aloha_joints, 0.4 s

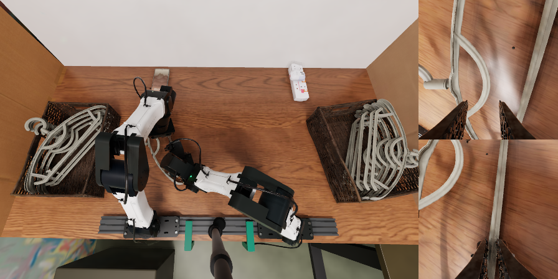R joints 64 121 67 6 17 32, 271 184 23, 55 44 -72, 47 -87 -17, 7. L joints -9 116 86 -68 -16 -29, 346 250 71, -10 31 -94, 33 -89 -33, 31. Camera 61 31 791, 36 1 -93, 1 -100 -1
[-0.158, 2.027, 1.493, -1.184, -0.282, -0.499, 0.35, 1.116, 2.119, 1.177, 0.098, 0.298, 0.563, 0.08]

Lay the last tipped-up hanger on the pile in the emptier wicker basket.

[-0.131, 2.033, 1.416, -1.088, -0.245, -0.439, 0.37, 1.113, 2.123, 1.180, 0.081, 0.290, 0.559, 0.08]
